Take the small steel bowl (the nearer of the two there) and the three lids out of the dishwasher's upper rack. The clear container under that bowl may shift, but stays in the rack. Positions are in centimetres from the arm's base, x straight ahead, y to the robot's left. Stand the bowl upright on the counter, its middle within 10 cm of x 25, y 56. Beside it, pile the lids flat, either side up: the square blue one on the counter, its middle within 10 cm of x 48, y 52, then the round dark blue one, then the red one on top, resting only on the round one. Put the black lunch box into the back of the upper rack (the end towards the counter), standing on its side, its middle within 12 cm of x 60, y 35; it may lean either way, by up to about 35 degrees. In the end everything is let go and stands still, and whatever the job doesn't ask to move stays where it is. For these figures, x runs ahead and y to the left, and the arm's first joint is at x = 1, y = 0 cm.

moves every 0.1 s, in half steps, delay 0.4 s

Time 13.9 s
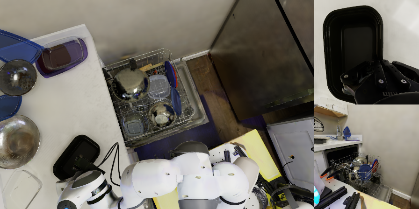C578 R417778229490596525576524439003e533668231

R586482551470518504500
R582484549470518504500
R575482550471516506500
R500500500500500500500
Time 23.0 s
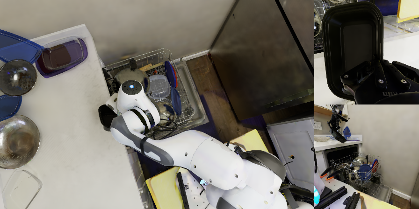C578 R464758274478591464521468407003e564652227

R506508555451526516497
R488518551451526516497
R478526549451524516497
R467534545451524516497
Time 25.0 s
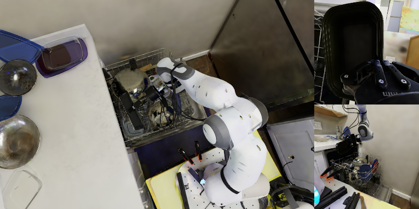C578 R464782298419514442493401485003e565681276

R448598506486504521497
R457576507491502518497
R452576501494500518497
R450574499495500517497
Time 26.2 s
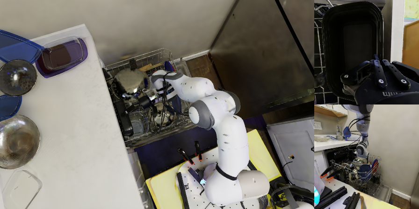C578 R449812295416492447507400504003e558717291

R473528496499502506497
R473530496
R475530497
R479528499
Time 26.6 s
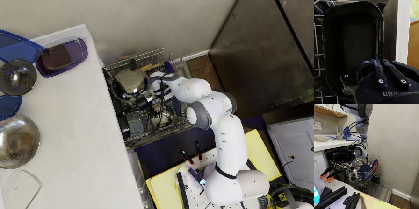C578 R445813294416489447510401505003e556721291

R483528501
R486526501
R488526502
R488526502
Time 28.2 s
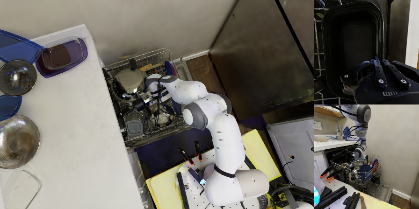C578 R441817294416487448512401504003e554727291

R505496496
R505496496
R502512493496496498497
R500528490495492497497
R497540490496494495497
R492546494496494495497
R492542499
R491542502497498497497
R493540504
R494538505500498497497
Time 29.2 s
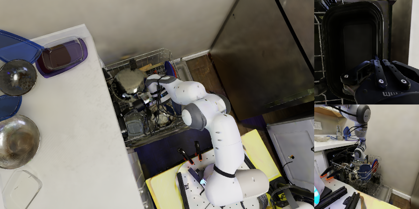C578 R441820292416489446510401505003e553728290

R492536506
R491536505501498494497
R490536503501498494497
R490538503501498492497
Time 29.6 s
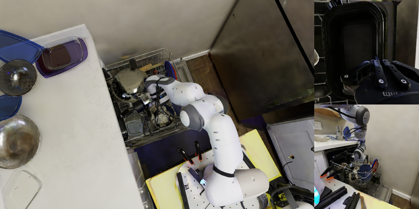C578 R441824291416490446509401506003e551730290

R491538502502498493497
R493536501502498493497
R493534501501498494497
R494528502
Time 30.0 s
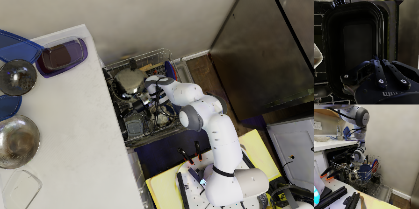C578 R440825292416490446508400506003e551732289

R494526502
R495526504
R494522502
R495514504
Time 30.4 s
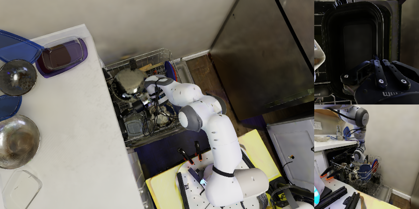C578 R440826291416492446507400505003e550732289

R495506504
R498506501
R500506500
R500506500
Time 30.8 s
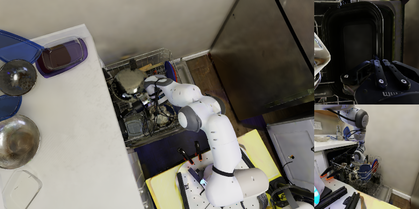C578 R439829292417493445505400506003e550734289

R500504500
R502504499
hold
R503492500
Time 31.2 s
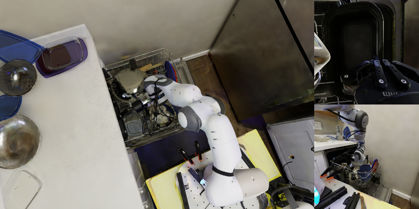C578 R439829292417493445505400506003e550735289

R503488503
R503488503
R503488500
R503488500
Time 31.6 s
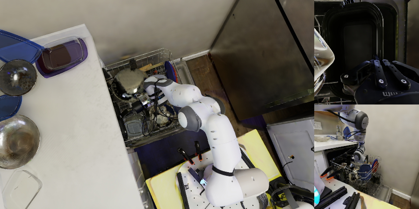C578 R439831292416494445504400506003e550736289

R504488499
R503488497
R503490497
R503490497
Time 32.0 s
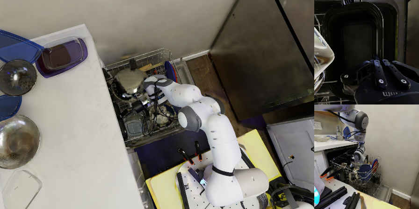C578 R439831292416494446504400505003e550736289

R505492496
R503496495
R503498495
R503500495
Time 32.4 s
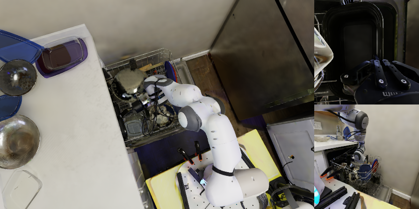C578 R439830292416493446505400505003e550736289

R502500496
hold
hold
hold
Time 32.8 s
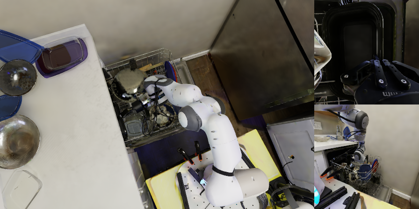C578 R439829292417493445505400505003e550735289

hold
hold
R496508501505500491540
R490512498508500481540
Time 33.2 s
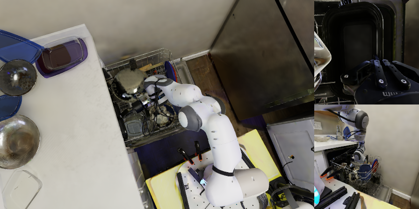C578 R439829292417493445505400505003e550735289

R489524499513500469540
R486534499517500458536
R487540500516500450527
R490544503517500448519
R496546508515502449510
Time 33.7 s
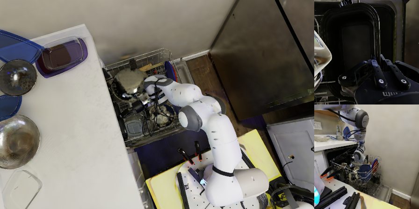C578 R439831292416500445499400502027e549731288

R502548512515502452500
R509546514513504456500
R513544513510504461500
R521536514507502468500
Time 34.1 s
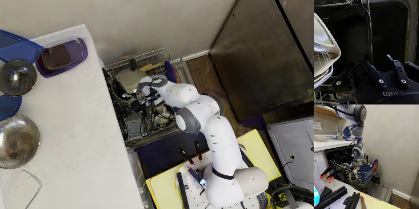C578 R438836292419520445480402494051e545724286

R527528514507502474500
R545512520507502477500
R557496526505502478500
R569458531509504467500
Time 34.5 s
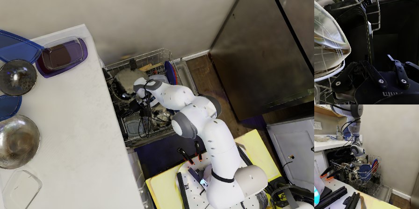C578 R440841294423537447464408488051e541718284

R575424535514506457500
R578404532518508449500
R580396528523508445500
R585416521523508443500
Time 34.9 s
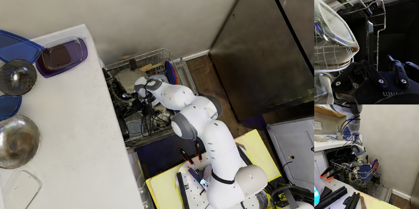C578 R448841298427545449456411485051e541711282

R586440517523510443500
R586470517524510444500
R586492520523512445500
R584504524524512447500
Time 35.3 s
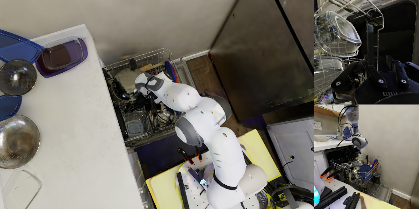C578 R459827305438565456437425479051e543693275

R582510528524512447500
R579508531525510449500
R576506533525510449500
R572504534526510450500
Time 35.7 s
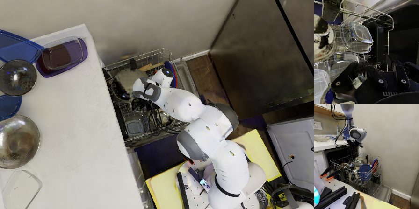C578 R474823309456583466419447475051e542680265

R569502537528510452500
R567502538528510452500
R566504539529510453500
R564504541529510453500
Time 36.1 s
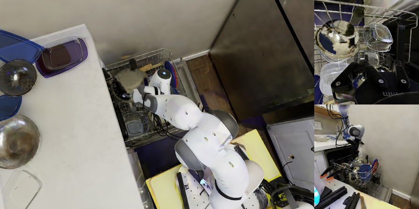C578 R491824314482596478406477474051e539676257

R563504542529508453500
R560508542529508456500
R551512541526506459500
R538518536522504467500
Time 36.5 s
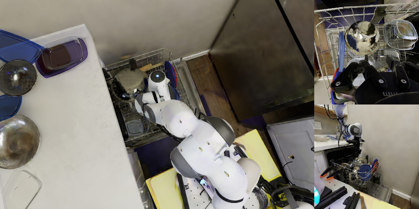C578 R503824318504599487403501477051e536675252

R524526532517502473500
R513532528515500480500
R506534526510500484500
R500532526510500487500
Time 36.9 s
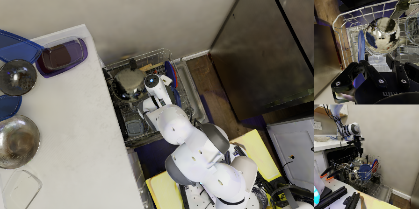C578 R515823322524597497404523482051e531676247

R494528528510498490500
R488524530511498491500
R484524531512496493500
R481524531512496493500
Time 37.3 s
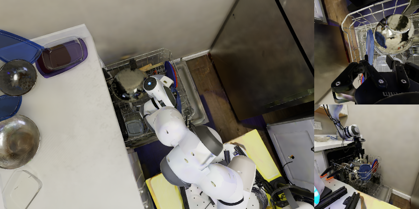C578 R521827322532595499406531484051e528679246

R480524532512496493500
R474522531511496494500
R471520531510496497500
R468516531510494497500
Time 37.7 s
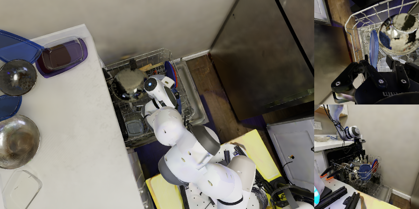C578 R524828322535594499407534485051e526680247

R467514529510494497500
R467514529510494500500
R466514528510496500500
R471514524509496498500
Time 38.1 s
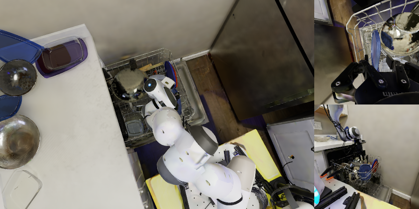C578 R525829323536593500408536486051e525681247

R480512516506498498500
R489510509
R495506504
hold
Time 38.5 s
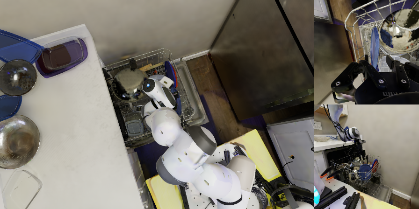C578 R522830325537593503408537486051e524683247

R500496497
R500494497
R500494497
R500494497
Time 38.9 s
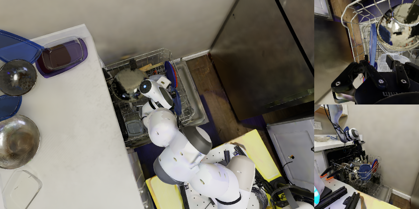C578 R521832327538592505409538486051e522685247

R500494497
R500494497
R499494496
R499496496
R499498493
R502498493
R502500493
R505500493
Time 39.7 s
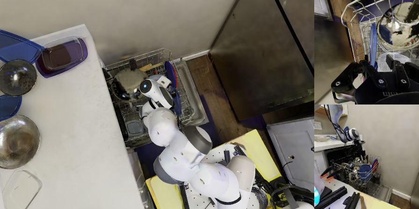C578 R521831327537593505408538486051e522685247

R505500493
R503500495
hold
hold
hold
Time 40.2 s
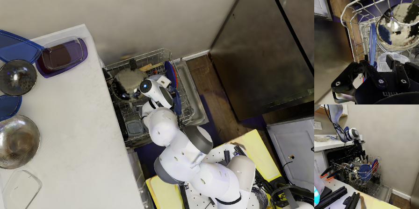C578 R521831327537593505408538486051e523684247

hold
R510522502
R517542505
R517544505
R519552513
R518554516
R515556516
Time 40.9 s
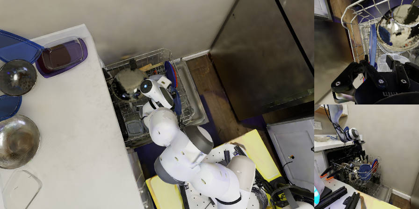C578 R521832325537593504408537486051e523685247

R511550517
R508544516
R507540518
R505538519
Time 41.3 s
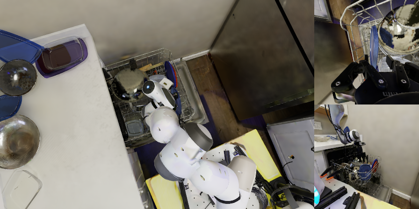C578 R524837325537593503408537486051e523687250

R504538520
R504538520
R504540520
R501534520
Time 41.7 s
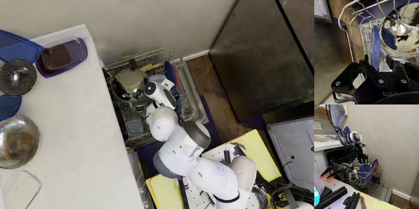C578 R526840325538593503408538486051e522689251

R498530520
R496526521
R494522521
R495522519
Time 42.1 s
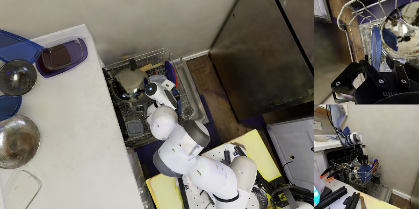C578 R527843325538593503408538486051e522690252

R497520518
R500516513
R499510508
R500502503
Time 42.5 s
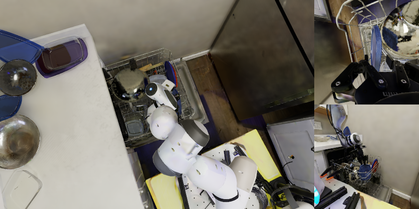C578 R527844326537593504408537486051e521692253

hold
R499494498
R500494497
R500494497
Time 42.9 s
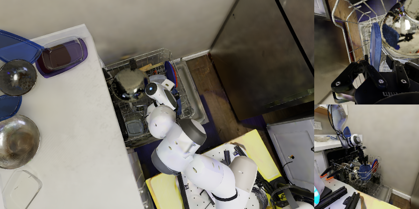C578 R527847327538593505409538486051e520694254

R500494497
R502494496
R502494496
R502494496
R502494496
R502494496500502500460
R502494496500502500460
R502496496500502500460
R503498495500502500462
R503498495499502498471
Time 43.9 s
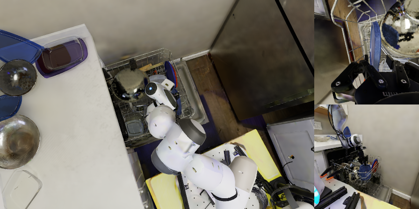C578 R526846328537593505408538486048e520695254

R502498496500500500480
R499500496500500500487
R500500497500500500487
R499500498500500500487
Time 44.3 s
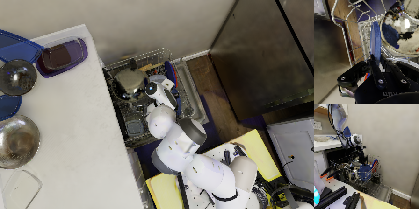C578 R527846328537593505408537486014e520694253

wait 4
R483456498
R468412495
R452370492
R446344487
R445336483
R449338482
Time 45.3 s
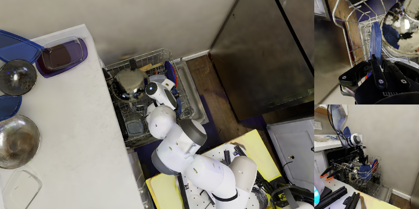C578 R526843328537593505408537486014e521691251

R452344480496502508490
R454348478495500517490
R465372477493500529490
R474392475490498539490
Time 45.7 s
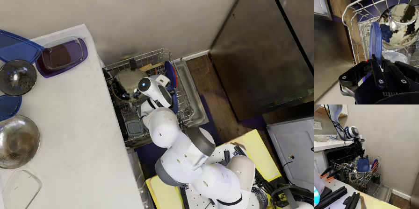C578 R516821327536593505408536485014e527679244

R482412471487496547490
R480426470485496551490
R474432475487494554490
R471436477490494554490
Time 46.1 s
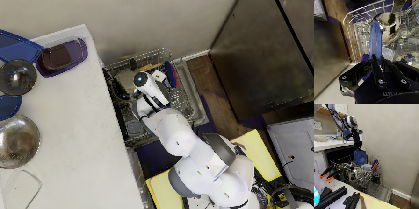C578 R507801324524597503404524485014e538667239

R468436480491494556490
R469436481491494556490
R470436483493494555490
R472436484493496555490
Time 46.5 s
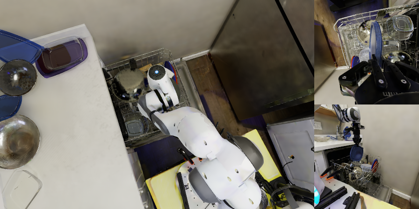C578 R504791319498600494402497483014e552659237

R473436483492496553490
R472434482489494553490
R472432482489494553490
R473432483489494553490
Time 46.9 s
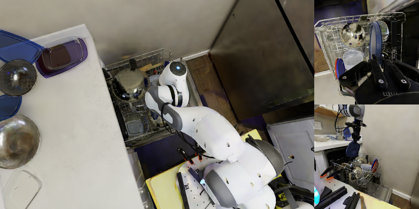C578 R499782316470595488407468482014e562655235

R475434485491494552490
R475434485491496552490
R475436485489496553490
R473438486489496553490
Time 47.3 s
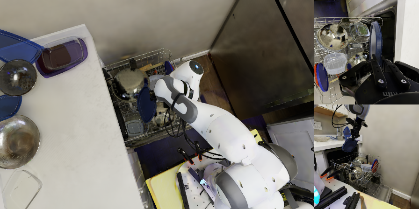C578 R493772311443579480422440484014e569653234

R464446481489496553490
R451454475491498552490
R439476470493498545490
R429498467493498536490
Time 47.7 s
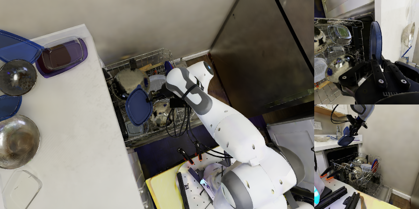C578 R487762306423559474442419487014e571652233

R427514467494498531490
R421530466495498522490
R419540468497498518490
R418544469497498515490
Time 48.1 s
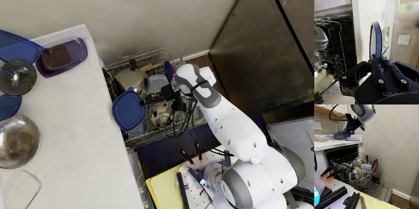C578 R480755300412539471463408490014e570653234

R438538481498498510490
R439542482498498507490
R435542483498500507490
R424544480499500508490
